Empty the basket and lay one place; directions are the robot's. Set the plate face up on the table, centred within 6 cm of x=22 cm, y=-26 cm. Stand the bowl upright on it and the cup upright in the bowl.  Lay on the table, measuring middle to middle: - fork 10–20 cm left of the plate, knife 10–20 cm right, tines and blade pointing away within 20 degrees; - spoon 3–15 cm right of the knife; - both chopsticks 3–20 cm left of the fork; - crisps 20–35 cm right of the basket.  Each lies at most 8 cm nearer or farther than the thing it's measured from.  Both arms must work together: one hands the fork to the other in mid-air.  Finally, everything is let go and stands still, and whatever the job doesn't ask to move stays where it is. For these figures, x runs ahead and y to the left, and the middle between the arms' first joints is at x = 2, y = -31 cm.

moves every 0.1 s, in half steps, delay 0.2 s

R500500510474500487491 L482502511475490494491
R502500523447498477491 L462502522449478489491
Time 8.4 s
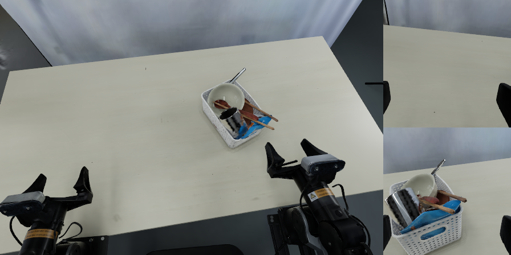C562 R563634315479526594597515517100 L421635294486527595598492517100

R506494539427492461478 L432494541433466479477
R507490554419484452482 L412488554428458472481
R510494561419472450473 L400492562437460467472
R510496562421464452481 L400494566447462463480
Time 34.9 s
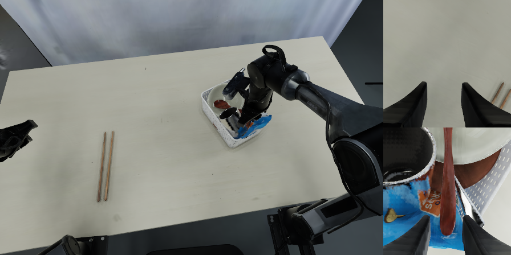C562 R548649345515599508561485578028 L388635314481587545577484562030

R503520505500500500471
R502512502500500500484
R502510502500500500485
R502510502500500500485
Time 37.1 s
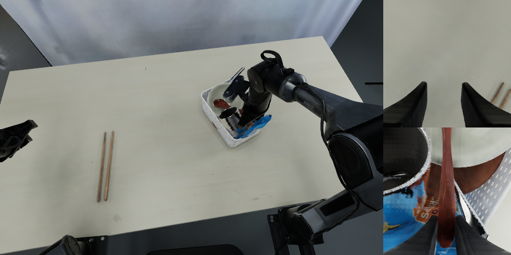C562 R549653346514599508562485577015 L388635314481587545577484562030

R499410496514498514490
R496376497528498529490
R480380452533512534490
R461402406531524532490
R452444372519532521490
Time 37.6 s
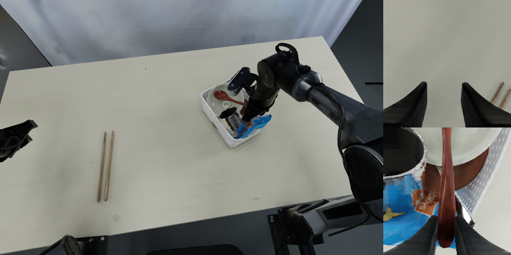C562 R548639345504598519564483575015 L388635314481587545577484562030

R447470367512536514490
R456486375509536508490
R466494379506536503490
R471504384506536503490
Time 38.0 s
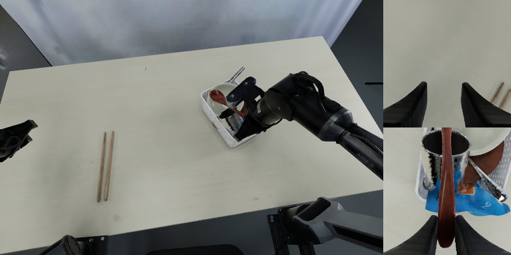C562 R539634325499596527577484561015 L388635314481587545577484562030

R472510388507536505490
R475526394507538505490
R478538401506540503490
R480564412506542501490
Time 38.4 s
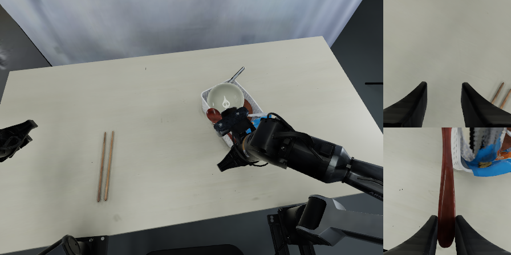C562 R532638306502596529587484546015 L388635314481587545577484562030

R483586420506544499490
R483610430508544499490
R476622437508540503490
R481616458507528505490
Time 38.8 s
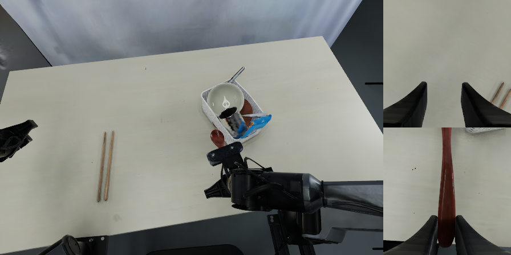C562 R530650292511595530594481527015 L388635314481587545577484562030

R486604477505516505490
R491574492505506505490
R494550499
R496522501
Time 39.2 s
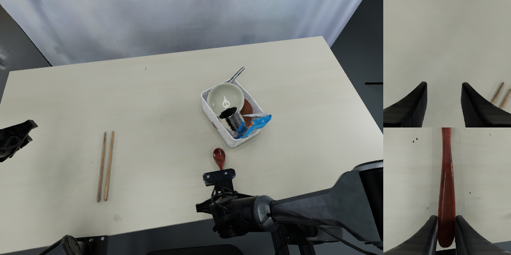C562 R527671285515594530598481512015 L388635314481587545577484562030

R495504503
R498496502
R498494502
R498494502
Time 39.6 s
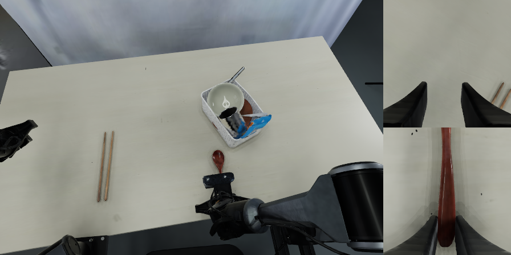C562 R527676285514594531598483510015 L388635314481587545577484562030

R498494502
R498494500
R498494500
R498494502
R498494502
R498494500
R498494500
R498494502
R498494502500498500514
R498492500500498500514
R498492500502496500511
R500492502
R502492502
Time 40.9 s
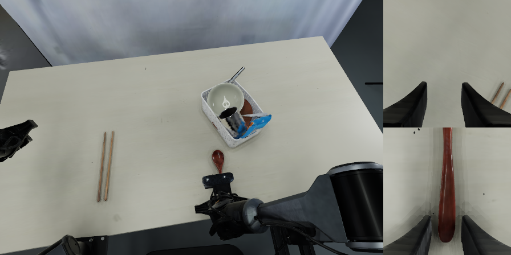C562 R526676285513594531598483510027 L388635314481587545577484562030

R502492502
R501460496
R497430491
R498396512496498497506
R499376532490498496506
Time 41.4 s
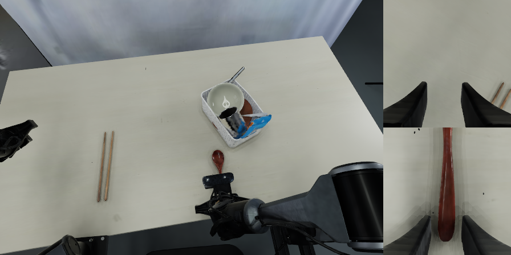C562 R526674285513594531598483511027 L388635314481587545577484562030

R507388568483494495513
R515408594478490496510
R519424607478484500514
R516426608481476503510
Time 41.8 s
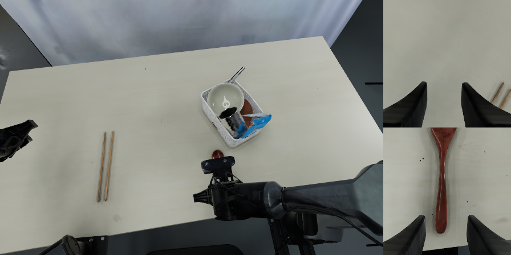C562 R526658294513596523598484513041 L388635314481587545577484562030

R514426608485468508515
R514424608486462510510
R514426608490456511514
R514428608492450511510
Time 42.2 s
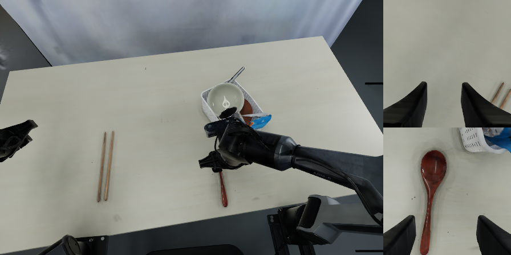C562 R528649313507599515596490527059 L388635314481587545577484562030

R512430608498442510515
R513430606502436511510
R511436601505432509514
R510442599507430509509
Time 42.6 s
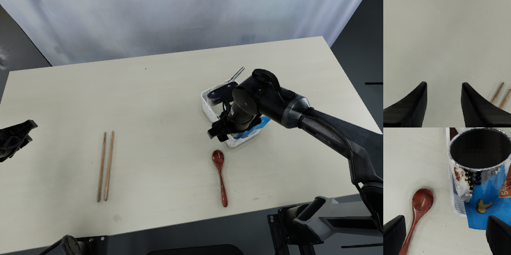C562 R529641330498599513587496549075 L388635314481587545577484562030

R504480563497448504506
R499514530488468498500
R496516501488486498500
R497502493492494499500
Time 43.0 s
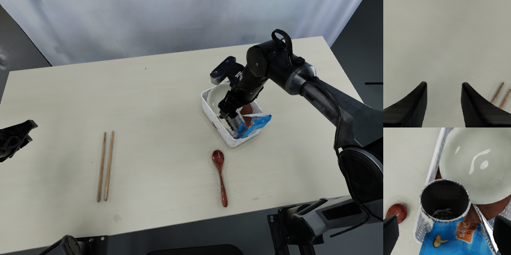C562 R531639347491599510565498576087 L388635314481587545577484562030

R499484494
R499478494
R499478494
R499478496
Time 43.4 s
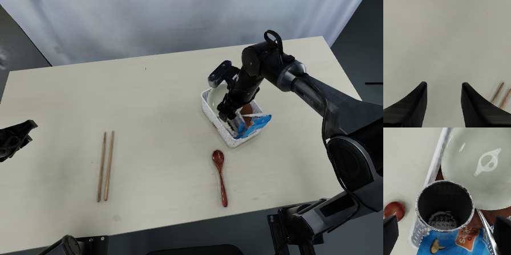C562 R531642346492599507564500577087 L388635314481587545577484562030

R499478496
R499478496
R499478496
R499478496
R499480496
R499486496
R498490498
R500492500
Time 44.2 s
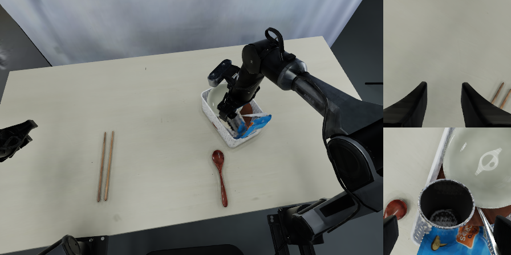C562 R530640346492599506564501577087 L388635314481587545577484562030

R500492500
R500492498
R498492498
R498492498
R500492500
R500492498
R498492498
R498492500
R498492500
R498510502498498500500
R497530504492498497500
R495542503492498497500
R495546503492498497500
R496544501
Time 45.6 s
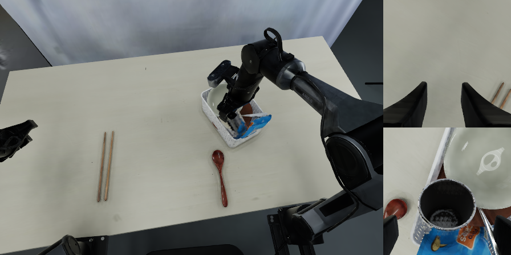C562 R531643346493600502563502578087 L388635314481587545577484562030

R496546501496500497500
R496546499
R494544499496500499500
R494530499
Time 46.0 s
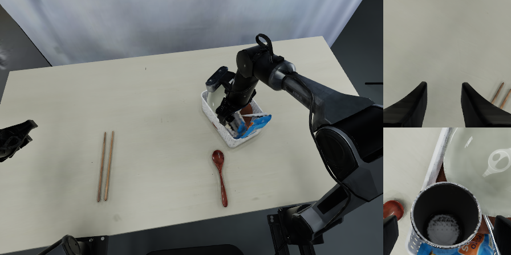C562 R530650346494600499563504578087 L388635314481587545577484562030

R494518497
R494510497
R496508497
R496508497502498500460
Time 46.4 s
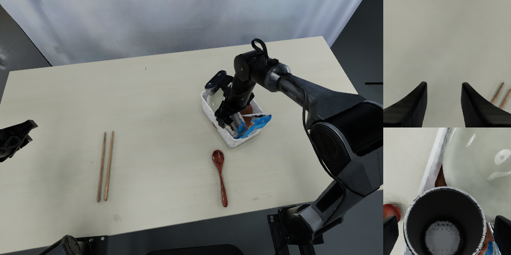C562 R530653347495600498563505577087 L388635314481587545577484562030

R496508497502498500460
R496506497500498500460
R496506497500498500460
R496506497502498500460
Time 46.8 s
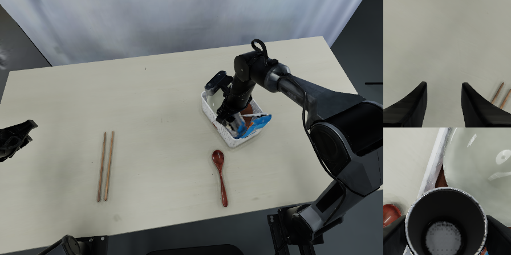C562 R530653346495600498563505577066 L388635314481587545577484562030

R496506497502498500460
R496506497
R496506497
R496506497
R496506497
R498504500
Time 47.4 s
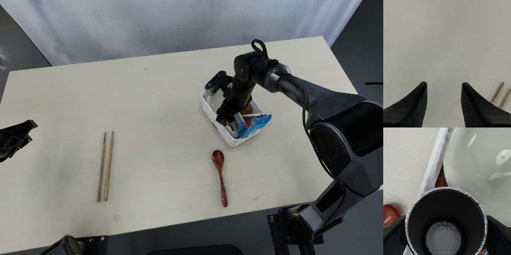C562 R530653346494600499563505577066 L388635314481587545577484562030

R498504500
R498504500
R498504500
R498504500
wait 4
R496474501506500503490
R493444505511500506490
R488408508517500509490
R486376510522502514490
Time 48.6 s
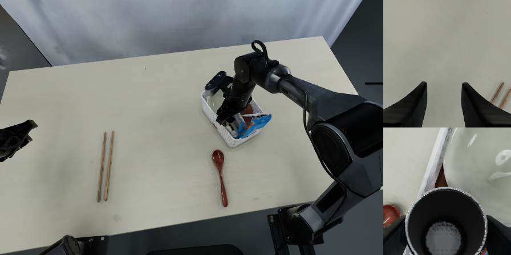C562 R530653346494600500563504578066 L388635314481587545577484562030

R456368511522488524490
R428374506519474532490
R388402502515452543490
R361424495512436551490
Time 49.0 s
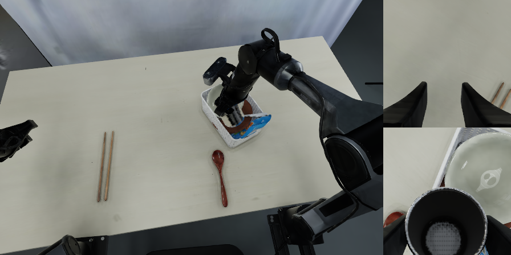C562 R525638349485598511559500581066 L388635314481587545577484562030

R361458495509432552490
R368484500509434552490
R384508503510438550490
R391520506512442549490
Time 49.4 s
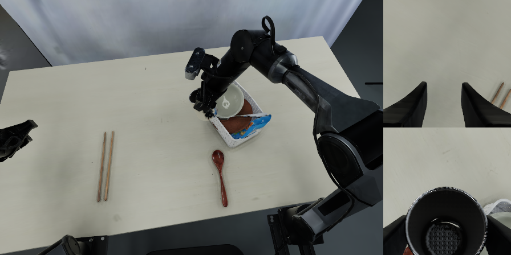C562 R503631348458591505528508596066 L388635314481587545577484562030

R395532507512444547490
R398540505512444547490
R410556505511450542490
R420566505510458538490
